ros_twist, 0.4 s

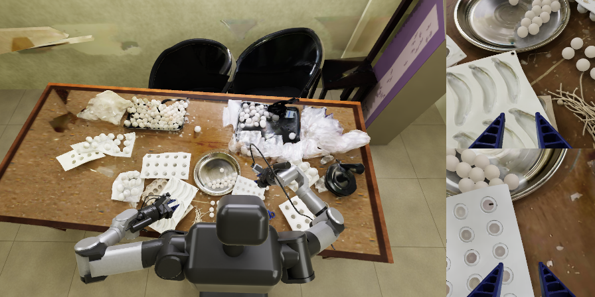R 432 -144 99, 30 50 -81, 87 -49 1, 36. L 276 298 135, 54 -58 -61, -73 -68 0, 31. Camera -90 9 1426, 48 3 -88, 1 -100 -2

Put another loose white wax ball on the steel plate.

right_twist: {linear: {x: -0.055, y: -0.128, z: -0.015}, angular: {x: -0.09, y: 0.06, z: 0.11}}
right_gripper: {position: 0.036}
left_twist: {linear: {x: 0.000, y: 0.000, z: 0.000}, angular: {x: 0.00, y: 0.00, z: 0.00}}
left_gripper: {position: 0.030}
